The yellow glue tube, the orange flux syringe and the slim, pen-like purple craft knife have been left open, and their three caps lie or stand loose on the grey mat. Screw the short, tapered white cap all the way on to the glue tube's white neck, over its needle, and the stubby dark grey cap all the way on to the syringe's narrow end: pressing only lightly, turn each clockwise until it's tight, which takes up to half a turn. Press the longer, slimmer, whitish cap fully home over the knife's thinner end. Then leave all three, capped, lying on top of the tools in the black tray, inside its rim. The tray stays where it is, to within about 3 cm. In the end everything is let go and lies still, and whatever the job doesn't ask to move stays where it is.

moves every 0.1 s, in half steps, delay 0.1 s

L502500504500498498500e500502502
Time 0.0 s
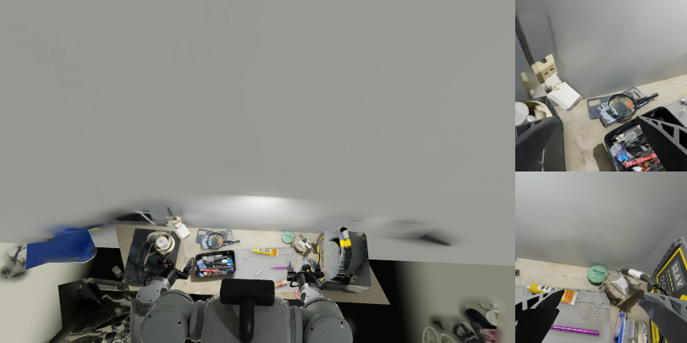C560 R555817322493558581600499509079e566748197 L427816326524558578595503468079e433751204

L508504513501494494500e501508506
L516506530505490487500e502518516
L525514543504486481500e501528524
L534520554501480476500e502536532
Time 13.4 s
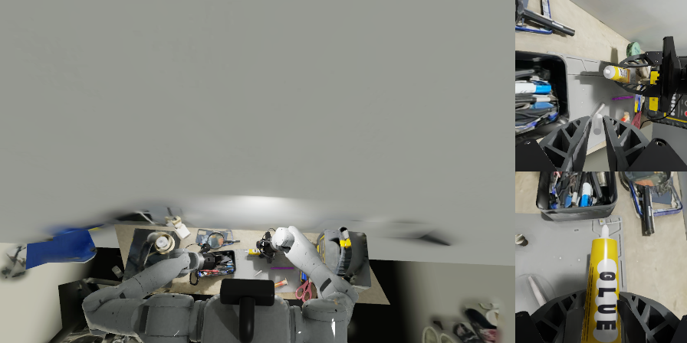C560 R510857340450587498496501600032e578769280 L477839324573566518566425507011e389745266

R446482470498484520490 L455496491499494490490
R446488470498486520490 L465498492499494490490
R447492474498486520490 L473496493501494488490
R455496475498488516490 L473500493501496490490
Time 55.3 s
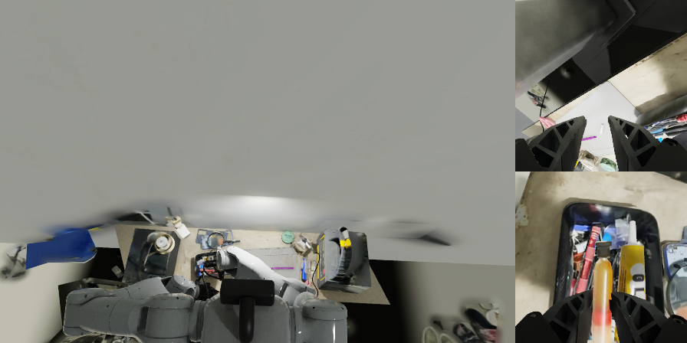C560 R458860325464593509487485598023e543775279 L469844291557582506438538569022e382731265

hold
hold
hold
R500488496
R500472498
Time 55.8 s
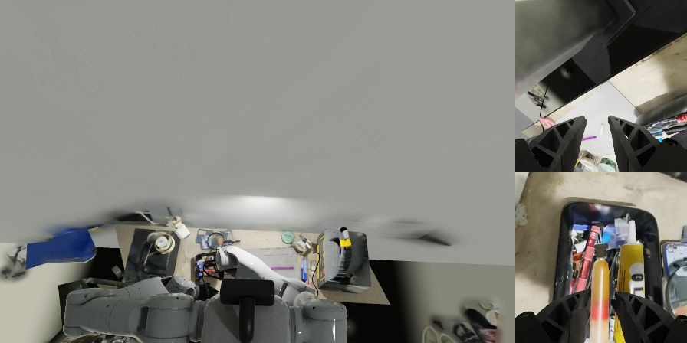C560 R458859325465593509488486598026e544775280 L469844291557582506438538569022e382731265

R498450500
R498436502
R496430502
R498428502
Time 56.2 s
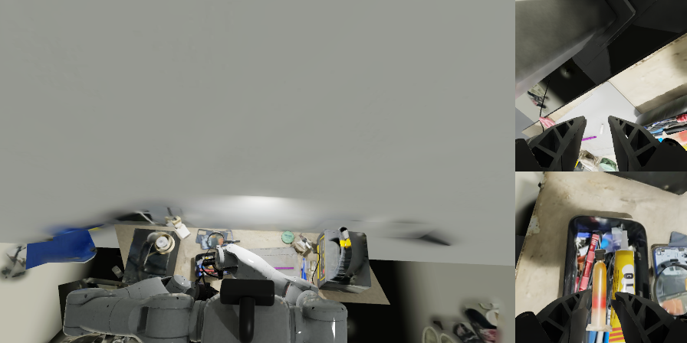C560 R458849324466594509488486598026e547775281 L469844291557582506438538569022e382731265

R498456502
R498486504
Re499504492
hold
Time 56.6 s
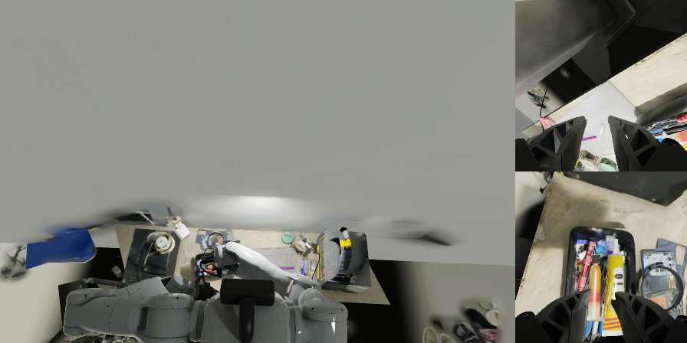C560 R458842325465593509487485598026e549774283 L469844291557582506438538569022e382731265

R496500496
R498500496
R498500498
hold
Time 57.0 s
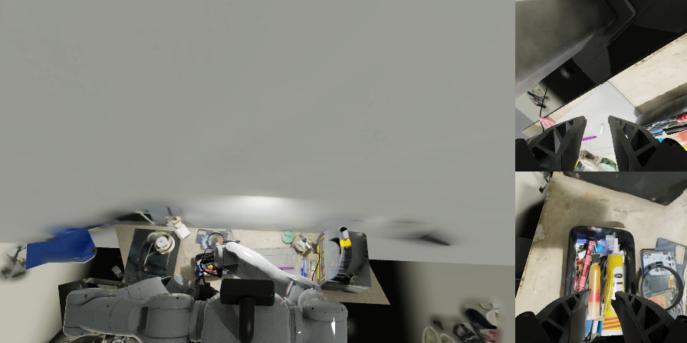C560 R458842325465593509487485598026e550774282 L469844291557582506438538569022e382731265

hold
R526514495502490496500e516500500
R593550487508470479500e555498504
R681586477509450457500e593490507
R738594468505442443500e614480507
R740572470500448444500e607474504
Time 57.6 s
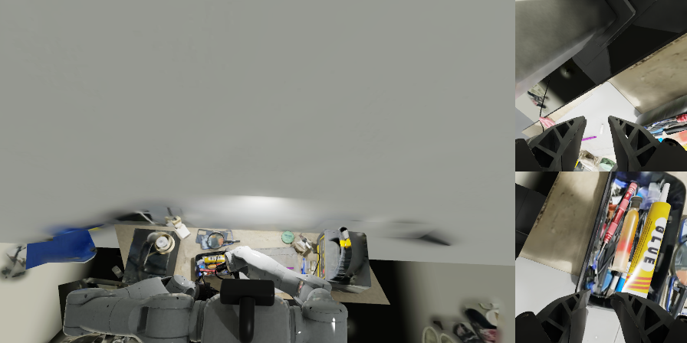C560 R483854321483598506459487590026e560773283 L469844291557582506438538569022e382731265

R671540478497464460500e573478502
R572512494500486484500e532490500
R512500499
hold
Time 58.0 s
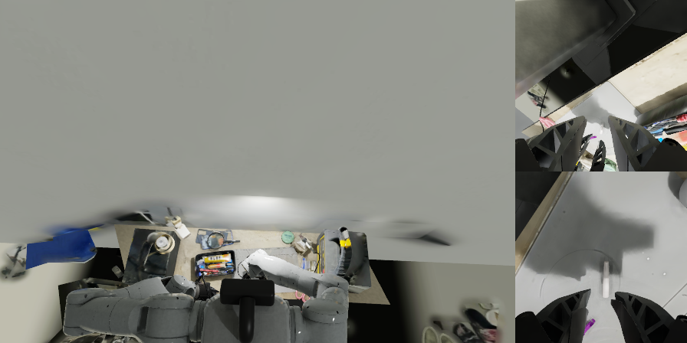C560 R511862318505600505440500580026e573770283 L469844291557582506438538569022e382731265

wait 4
R500506500
R500510502
R502512500
R500508498
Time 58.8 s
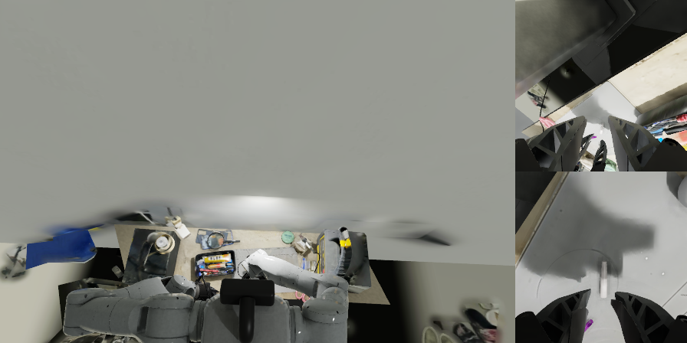C560 R511862319505600505440499580026e573770283 L469844291557582506438538569022e382731265

R500510498
R500512500
R500512500
R500508500
